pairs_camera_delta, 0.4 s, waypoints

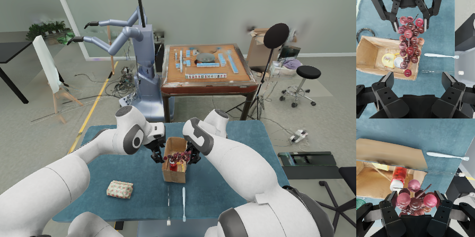R 54 205 949, -40 69 60, 14 70 -70, 62. L -76 173 880, 38 62 69, 7 72 -69, 80. Camera 1086, -3 -69 -72

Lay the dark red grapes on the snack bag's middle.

R: position x=-20 y=+10 z=-12 rotation rx=+1.6 ry=+4.1 rz=+3.5 grip=-40 | L: position x=+5 y=-3 z=+11 rotation rx=-0.9 ry=+0.9 rz=+2.3 grip=-1
